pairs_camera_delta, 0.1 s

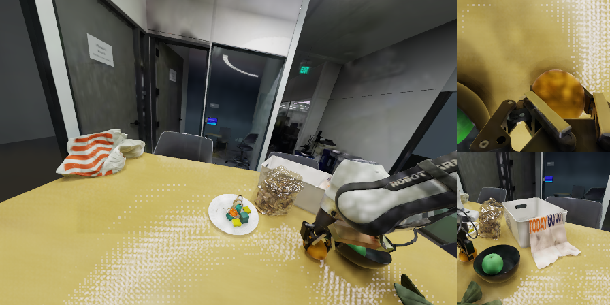R 311 346 461, -17 94 31, -98 -19 4, 62. Camera 444, 17 -93 -32

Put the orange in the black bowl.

position x=+22 y=-61 z=-19 rotation rx=+0.5 ry=-0.2 rz=+0.0 grip=-41
